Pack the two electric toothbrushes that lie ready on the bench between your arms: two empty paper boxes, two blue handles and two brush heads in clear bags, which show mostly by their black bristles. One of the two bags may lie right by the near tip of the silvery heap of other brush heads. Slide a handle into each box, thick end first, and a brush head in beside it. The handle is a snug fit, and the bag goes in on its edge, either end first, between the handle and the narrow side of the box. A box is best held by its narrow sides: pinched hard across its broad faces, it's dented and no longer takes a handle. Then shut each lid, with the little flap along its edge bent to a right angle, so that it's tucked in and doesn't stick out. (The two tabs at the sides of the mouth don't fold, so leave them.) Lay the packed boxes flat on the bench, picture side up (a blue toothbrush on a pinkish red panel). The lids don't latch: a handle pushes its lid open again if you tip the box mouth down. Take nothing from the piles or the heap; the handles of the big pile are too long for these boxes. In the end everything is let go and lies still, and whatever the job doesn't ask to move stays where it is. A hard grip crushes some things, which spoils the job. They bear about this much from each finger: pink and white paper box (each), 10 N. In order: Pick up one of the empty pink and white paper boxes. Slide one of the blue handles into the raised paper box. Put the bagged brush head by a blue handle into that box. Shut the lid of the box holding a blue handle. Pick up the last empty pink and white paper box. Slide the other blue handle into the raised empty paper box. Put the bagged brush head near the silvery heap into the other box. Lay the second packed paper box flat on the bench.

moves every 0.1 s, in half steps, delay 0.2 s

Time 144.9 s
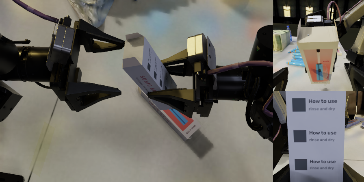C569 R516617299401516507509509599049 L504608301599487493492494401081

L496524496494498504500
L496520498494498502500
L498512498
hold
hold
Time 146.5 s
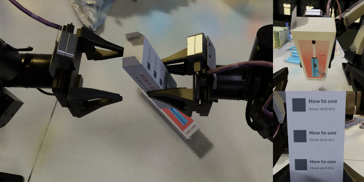C569 R516617300402516508509508599049 L505612299599488493492489401081

L533482510506498498500
L527486512506496500500
L523490513
L523490511
L525490511
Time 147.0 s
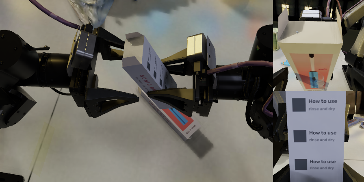C569 R516617300402516508509509599049 L511610299599487492490490401081

L521492509
L519492509504500500500
L519490509
L515490509
L510488505
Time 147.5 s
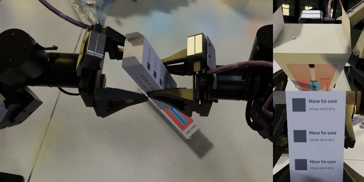C569 R516617300402516508509509599049 L514610299599488492491490401081

L506488506
L506490506
L506490506
L506490506
L504492504
L502498502
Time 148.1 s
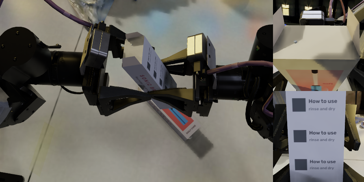C569 R516617300402516508509509599049 L516609300599487492491491401081

hold
hold
hold
hold
L500498500500500498466
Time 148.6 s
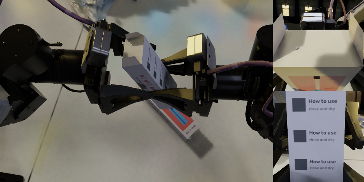C569 R516617300402516508509509599049 L516609300599487492491492401081

L500498500500500498466
L500498500500500498482
hold
hold
hold
